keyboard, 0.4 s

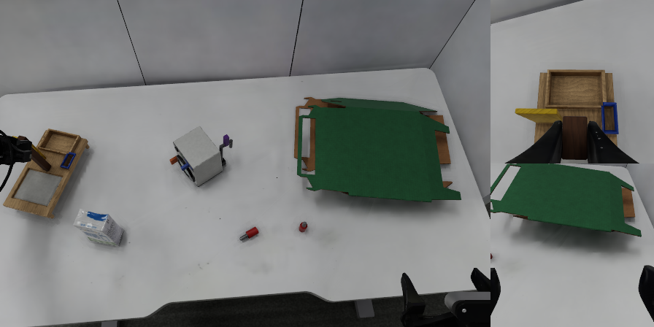R 300 612 107, 0 50 87, 100 -8 5, 100. L -460 685 390, 16 81 56, 97 -2 -25, 16. Camera 845, 0 89 45, 100 0 0

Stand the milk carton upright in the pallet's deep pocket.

L> d2 f10 s4 q3 x16
